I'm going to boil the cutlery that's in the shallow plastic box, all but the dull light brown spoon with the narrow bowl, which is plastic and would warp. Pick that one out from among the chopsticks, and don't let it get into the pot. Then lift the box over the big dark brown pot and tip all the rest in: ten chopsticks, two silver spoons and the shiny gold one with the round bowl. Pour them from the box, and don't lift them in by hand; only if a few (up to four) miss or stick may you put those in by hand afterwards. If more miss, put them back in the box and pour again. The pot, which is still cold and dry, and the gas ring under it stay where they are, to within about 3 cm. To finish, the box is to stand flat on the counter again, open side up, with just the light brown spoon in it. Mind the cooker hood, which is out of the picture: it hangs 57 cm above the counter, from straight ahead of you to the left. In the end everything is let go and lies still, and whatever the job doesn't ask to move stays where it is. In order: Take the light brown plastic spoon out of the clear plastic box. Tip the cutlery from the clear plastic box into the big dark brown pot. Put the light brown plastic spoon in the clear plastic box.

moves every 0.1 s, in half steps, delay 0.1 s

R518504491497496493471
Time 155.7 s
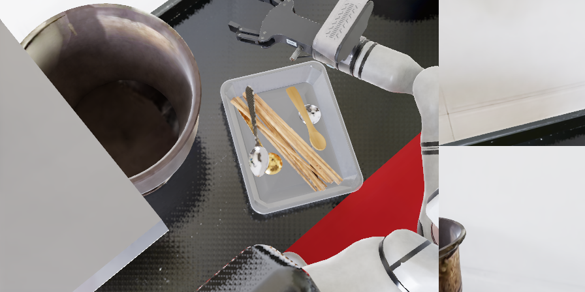C573 R511686369421526555556496583066e583678272 L388687267466557575592501540066e451676192

R537508481494490484472
R561510474494486474482
R573512467492484468500e591452530
R588516458488480461500e599436536
R599520451486476457500
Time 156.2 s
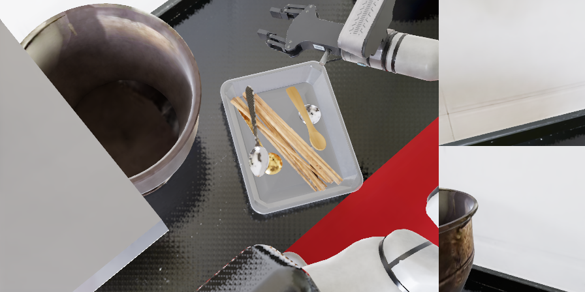C573 R523689362422544544546493589038e596671277 L388687267466557575592501540066e451676192

R605518452487474455500
R607520452485474454500
R605518452487476455500
R603516451486476457500
R595516456486478459500
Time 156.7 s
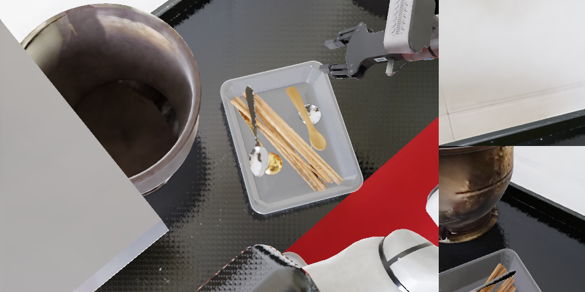C573 R549694349438576520521492597038e614652286 L388687267466557575592501540066e451676192

R587514460489480463500
R574512466490482469500
R565510469489486473500
R550506476493490478500
R541506482495490482500
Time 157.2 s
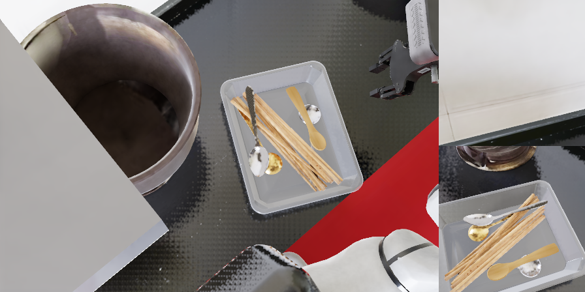C573 R568697339460592503504498600038e619640291 L388687267466557575592501540066e451676192

R525504488497494491500
R509500497
hold
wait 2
R492504502498510499500
R482510502498520496500
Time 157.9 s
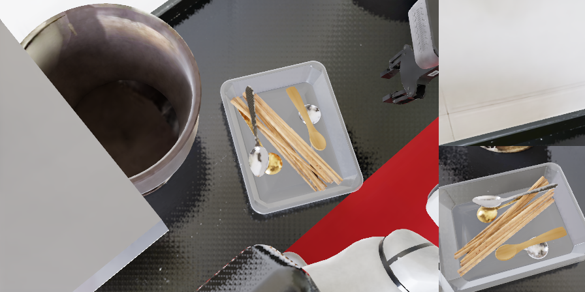C573 R572698338466594500503500600038e619638292 L388687267466557575592501540066e451676192

R467514506498528496500
R460518509498536496500
R453520512498542496500
R447524510499548494500
R443524512499548494500
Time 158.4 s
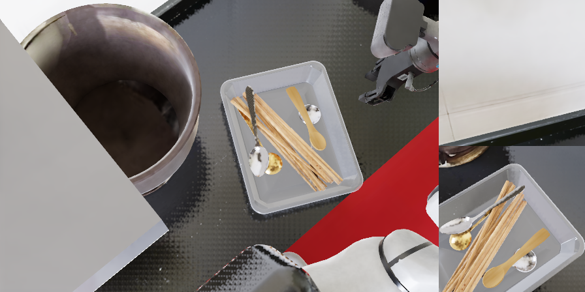C573 R563702339472596508538503593038e617641295 L388687267466557575592501540066e451676192

R442522514497548493500
R441522516497548493500
R441522513499548494500
R444522511498544496500
R447524510498540496500
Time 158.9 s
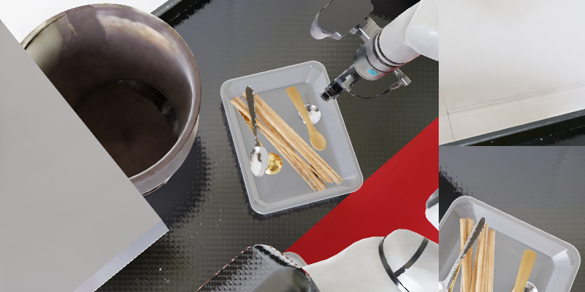C573 R550709342485598515577502564038e606647307 L388687267466557575592501540066e451676192

R454526510498536496500
R458526508498530496500
R468530508498522496500
R474532506498516499500
R484520502498508499500
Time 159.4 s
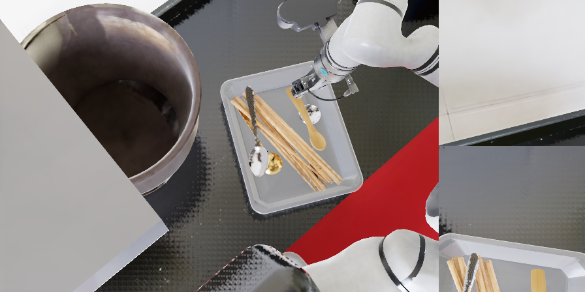C573 R541716345493598517592500538038e592653314 L388687267466557575592501540066e451676192

R491506499
R496500499
hold
hold
R499522502
R498542506
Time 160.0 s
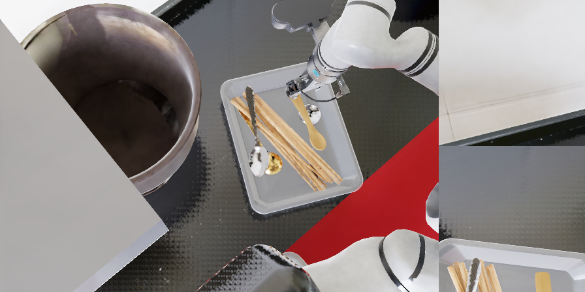C573 R540718345494598516593499536038e590655314 L388687267466557575592501540066e451676192

R496556507
R494558508
R494550506
R497542505
R496528502
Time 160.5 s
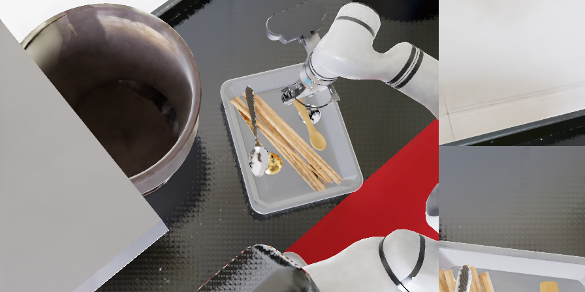C573 R539731347494599516593499536038e589659310 L388687267466557575592501540066e451676192

R499518502
R497508501
hold
hold
hold
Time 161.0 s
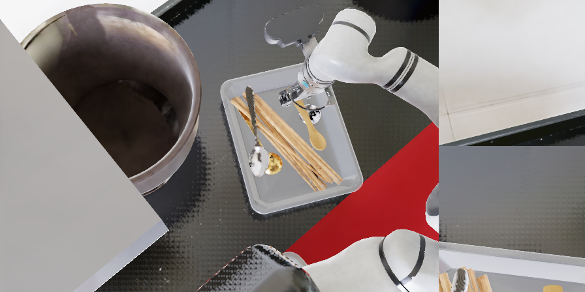C573 R539734348494599516593499536038e589660309 L388687267466557575592501540066e451676192

hold
R500500500501500503462
R500500500501500503462
R500500500500500500475
R499498502500500500481
R499498502500500500481
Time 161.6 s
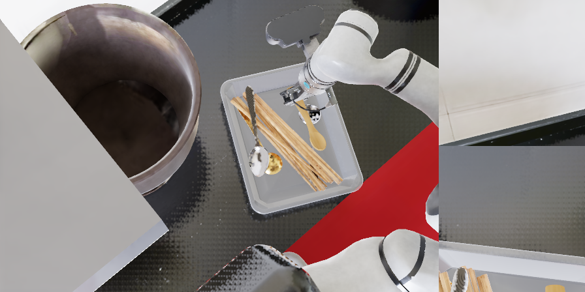C573 R539734347493598516593500536019e589660309 L388687267466557575592501540066e451676192

R502500501500500500481
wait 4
R500478500
R500456500
R501428506
R504412505501496498490
R540422520504476501490
R577438533509460504490
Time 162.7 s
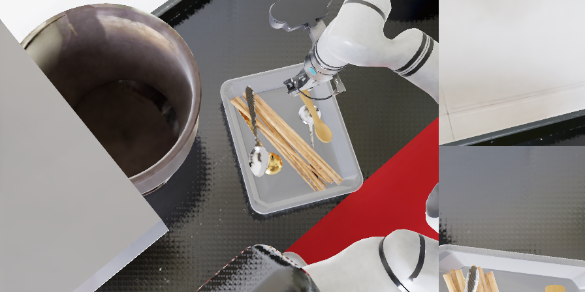C573 R540720348492598516591501541019e591655312 L388687267466557575592501540066e451676192

R610470541509456504490
R616494542508450506490
R602530535507462504490
R579552527505472503490
R539566510501486503490
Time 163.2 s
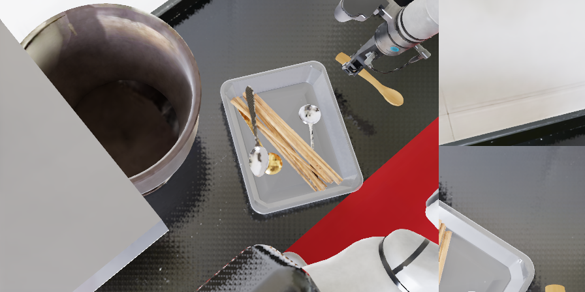C573 R563717358480596518565500576019e610647302 L388687267466557575592501540066e451676192

R515568503499498502490
R498560496
R498548499
R496532499
R496520499
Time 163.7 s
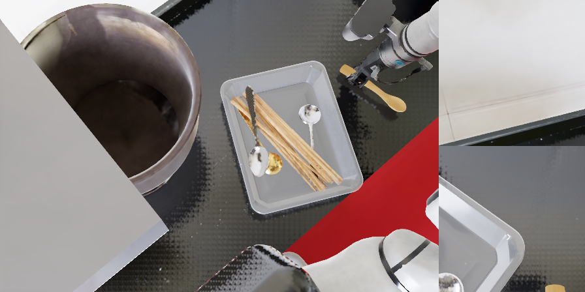C573 R568732359479596517562500578019e609652298 L388687267466557575592501540066e451676192

R496508499
R498504499
hold
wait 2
R498500499500500500515
R498500499500500500515
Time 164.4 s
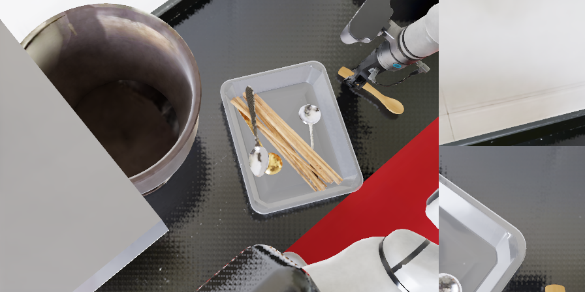C573 R567734359478596517562500578020e609653297 L388687267466557575592501540066e451676192

R498498499500500500512
hold
R500478500503496502500
R500456500505490503500
R501428498508484506500
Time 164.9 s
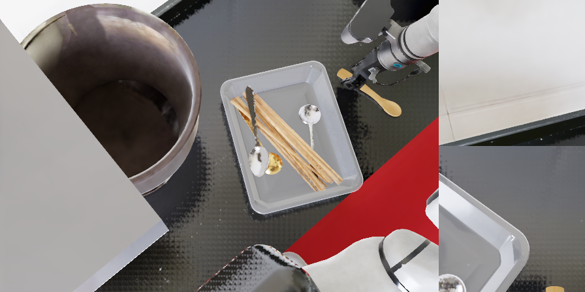C573 R566731359477596518560500580032e610652296 L388687267466557575592501540066e451676192

R502412494512480508500
R491422456518470510500
R480440419521462512500
R473472390519462515500
R470494383519464515500
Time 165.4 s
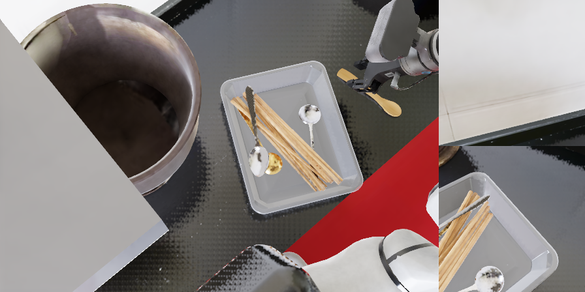C573 R562712348462590523536491593032e618647282 L388687267466557575592501540066e451676192

R465504377519466515500
R464500382520466516500
R465506384519468515500
R465512384518468517500
R465518394518470517500
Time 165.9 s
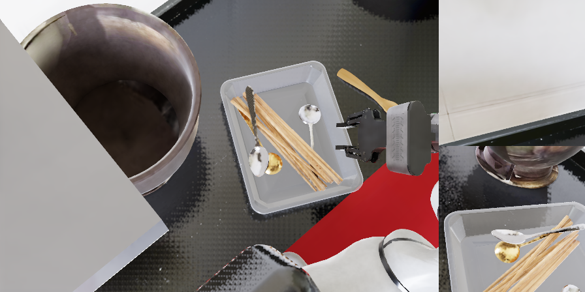C573 R553713317443579523501473596032e614650248 L388687267466557575592501540066e451676192

R470524405515474513500
R474526420512478511500
R477526431510480510500
R483522447509484508500
R485516458506488506500
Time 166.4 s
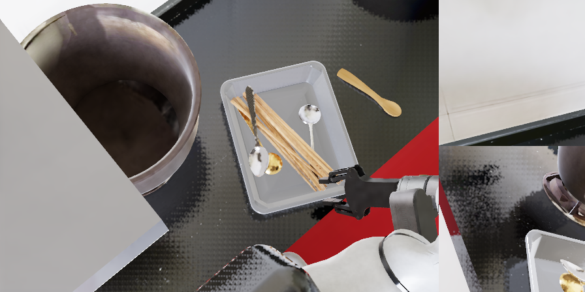C573 R546719296431570517480458589032e602650230 L388687267466557575592501540066e451676192

R491508477502494504500
R496502492
hold
hold
hold
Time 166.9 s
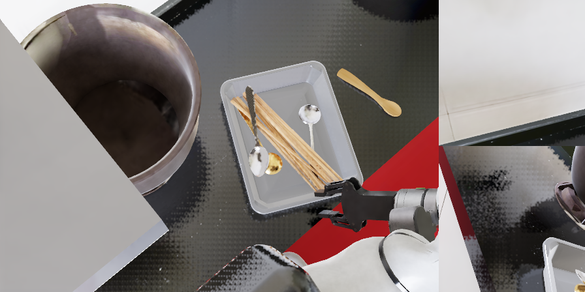C573 R545721292429568516478456587032e600651228 L388687267466557575592501540066e451676192

R484516506
R468532515
R465536520
R468534519e504516519
R477524513e513504516
R489514509
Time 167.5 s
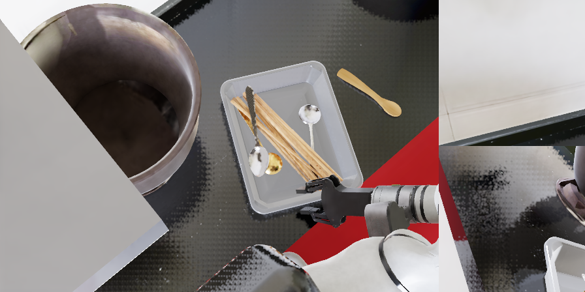C573 R537728295428567516478456587032e598655231 L388687267466557575592501540066e451676192

R498508503
hold
hold
hold
R502502501500500500467
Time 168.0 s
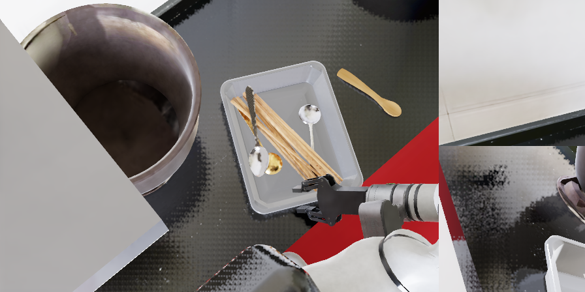C573 R536730296428568516478456587032e599656232 L388687267466557575592501540066e451676192

R502500501500500500467
R499498502500500500480
R499498502500500500494
R499500502501500498494
R499500502501500498494
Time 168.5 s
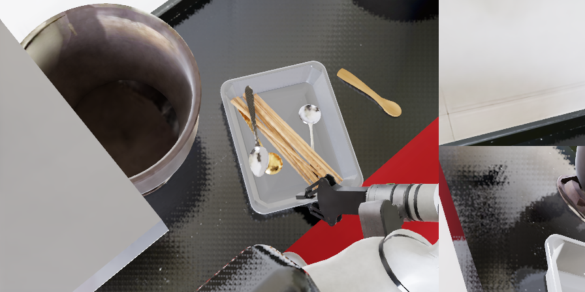C573 R537730296428568516478457587006e599656232 L388687267466557575592501540066e451676192

R500498500
hold
hold
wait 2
R499482502
R499466502
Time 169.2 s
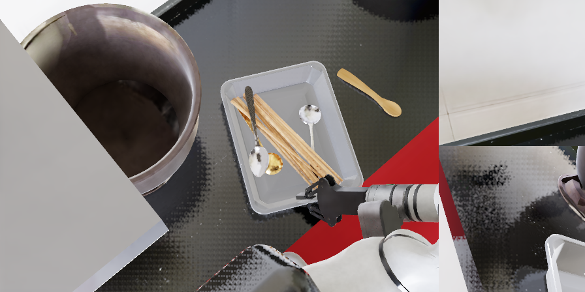C573 R537729296429568516478457587006e600655232 L388687267466557575592501540066e451676192

R503444502501496503494
R507430500499492504494e543466515
R514408500497486505494e562456533
R520394499496480507494
R519382501496474509494
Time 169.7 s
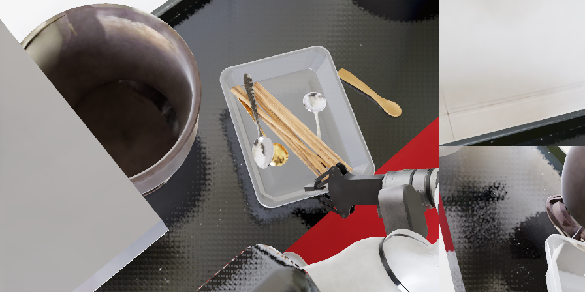C573 R539712296426566511475458587006e609648236 L388687267466557575592501540066e451676192

R520374499495474511494
R521370502496474509494
R521372502494474508494
R511370498493468510494
R502370497493466510494
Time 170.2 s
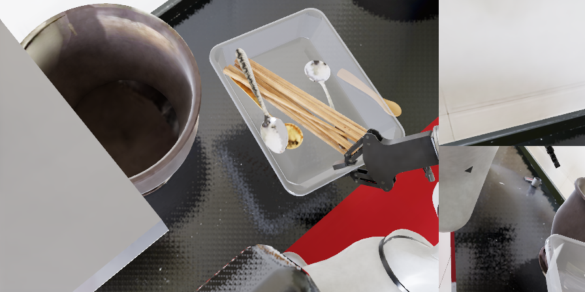C573 R544679297420559491460459582006e623633254 L388687267466557575592501540066e451676192

R464386483494458508494
R432402468496452507494e503468635
R404442457499452504494e486486642
R387476450503454502494
R383492452503458502494
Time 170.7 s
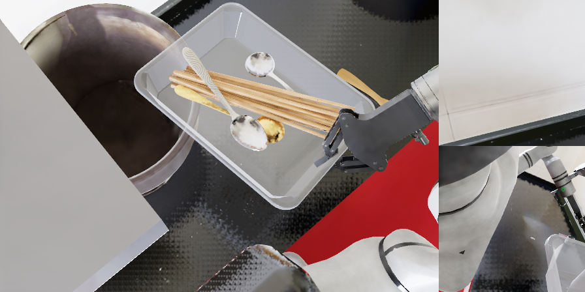C573 R529657290426553459435460565006e624624285 L388687267466557575592501540066e451676192

R384494460503462502494
R394494467506466502494
R403490473507470504494
R414490478504474505494
R422490479502478504494e392520570
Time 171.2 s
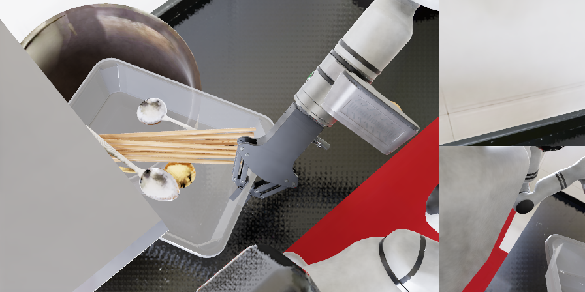C573 R503658281442554439419461543006e603622318 L388687267466557575592501540066e451676192

R436490481502482504494
R450490481501484503494
R466492486499490502494
R474492492501492503494
R488496497
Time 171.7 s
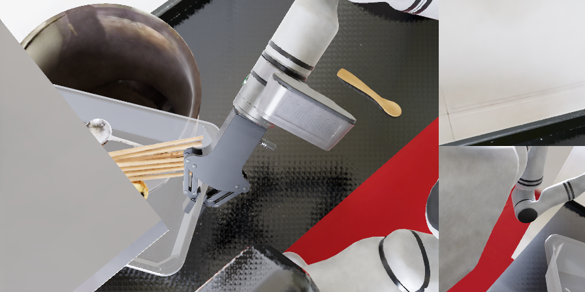C573 R490657277449554433414460532006e584625329 L388687267466557575592501540066e451676192

R494494498
R498496499
R497496501
R497496501
R497496501
R497496501
R497496501
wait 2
R496482492484502499494
R492468483469502496494
R490446479456504487494
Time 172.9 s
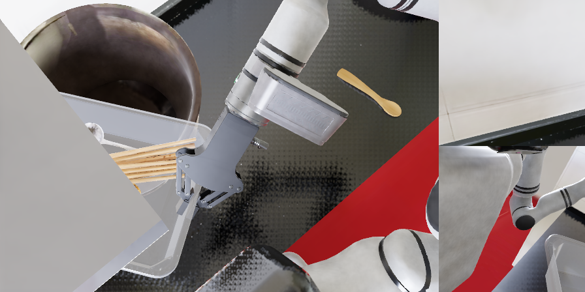C573 R489654276450549429414462534006e581626330 L388687267466557575592501540066e451676192

R490428476451504479494
R481410492450506474494
R476404508452508467494
R474416524451514479494
R480434533448520491494
